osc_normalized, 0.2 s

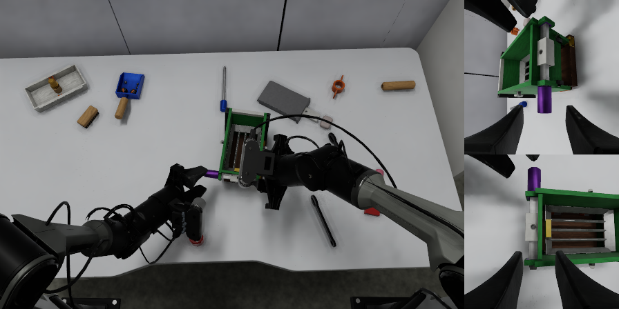R 283 -47 120, 24 44 -86, 97 -15 20, 31. L 280 74 91, 64 -60 -49, -54 10 -83, 44. Camera 9 2 853, 40 0 -92, -1 -100 -1

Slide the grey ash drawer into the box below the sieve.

[0.001, 0.010, 0.118, -0.001, 0.009, 0.000, -0.43, 0.000, 0.000, 0.000, 0.000, 0.000, 0.000, 0.12]
